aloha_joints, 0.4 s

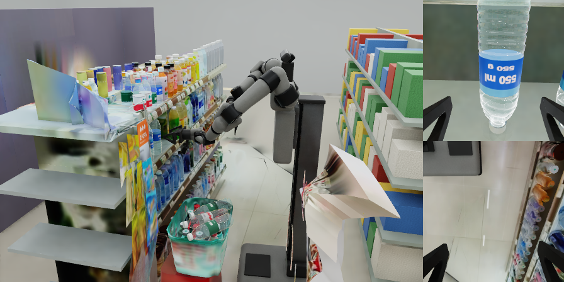R joints -54 74 -74 -142 -6 58 -58, 294 -179 82, -3 1 -100, 100 0 -3, 89. L joints -55 17 -92 -72 -114 37 -50, 598 -10 120, 99 -12 -7, 11 99 -2, 89. Camera 97 1851 779, 13 -93 -34, -99 -14 0
[-0.959, 0.291, -1.603, -1.260, -1.982, 0.639, -0.879, 0.99, -0.938, 1.284, -1.300, -2.485, -0.098, 1.019, -1.020, 0.99]

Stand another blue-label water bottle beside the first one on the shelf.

[-1.006, 0.347, -1.701, -1.367, -1.996, 0.691, -0.984, 1.00, -0.938, 1.284, -1.300, -2.485, -0.098, 1.019, -1.020, 0.99]
